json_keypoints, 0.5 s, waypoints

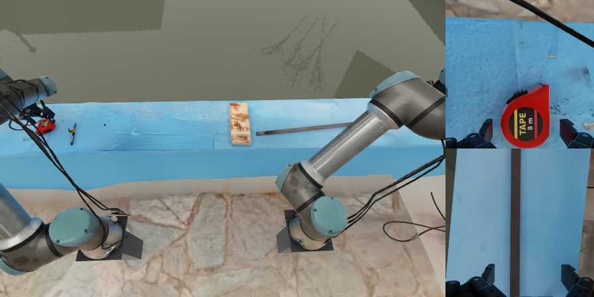R 516 -1028 124, -1 0 -100, -100 -9 1, 87. L 543 785 37, 0 0 -100, -4 100 0, 87. Camera -179 -41 984, 50 -3 -86, -4 -100 1
{"right": {"points": [516.2, -1027.6, 243.7, 568.8, -1023.2, 123.4, 462.5, -1032.8, 124.0]}, "left": {"points": [542.3, 785.2, 157.4, 540.6, 838.8, 37.4, 544.7, 731.6, 37.4]}}

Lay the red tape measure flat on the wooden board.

{"right": {"points": [516.7, -1028.0, 244.0, 569.4, -1022.9, 123.6, 462.6, -1032.7, 124.3]}, "left": {"points": [541.1, 784.8, 141.9, 539.6, 818.2, 21.8, 542.3, 751.0, 21.9]}}
